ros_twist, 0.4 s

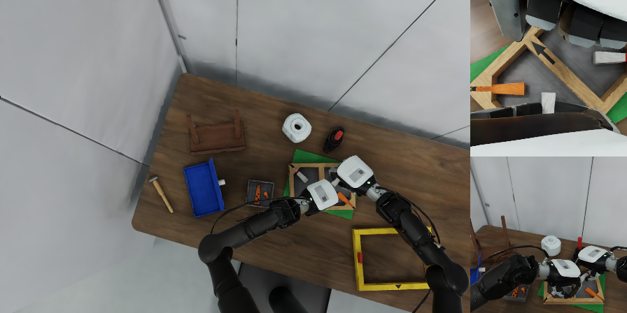R 487 43 35, -31 19 -93, 49 87 2, 14, tips -53 135 168, -50 167 165, -38 120 98, -57 127 97, -78 130 93. L 382 84 51, -38 -21 -90, 49 -87 0, 0, tips 57 143 167, 53 163 160, 42 123 105, 60 125 99, 80 126 100. Camera 303 350 1218, 14 4 -99, 27 -96 0

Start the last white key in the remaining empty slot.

right_twist: {linear: {x: 0.000, y: 0.000, z: 0.002}, angular: {x: 0.00, y: 0.00, z: 0.00}}
right_gripper: {position: 0.000}
right_thumb: {thumb_x: 0.000, thumb_y: 0.000, thumb_z: 0.000}
right_index: {index_x: 0.000, index_y: 0.000, index_z: 0.000}
right_middle: {middle_x: 0.000, middle_y: 0.000, middle_z: 0.000}
right_ring: {ring_x: 0.000, ring_y: 0.000, ring_z: 0.000}
right_little: {little_x: 0.000, little_y: 0.000, little_z: 0.000}
left_twist: {linear: {x: 0.000, y: 0.000, z: 0.001}, angular: {x: 0.00, y: 0.00, z: 0.00}}
left_gripper: {position: 0.000}
left_thumb: {thumb_x: 0.000, thumb_y: 0.000, thumb_z: 0.000}
left_index: {index_x: 0.000, index_y: 0.000, index_z: 0.000}
left_middle: {middle_x: 0.000, middle_y: 0.000, middle_z: 0.000}
left_ring: {ring_x: 0.000, ring_y: 0.000, ring_z: 0.000}
left_little: {little_x: 0.000, little_y: 0.000, little_z: 0.000}
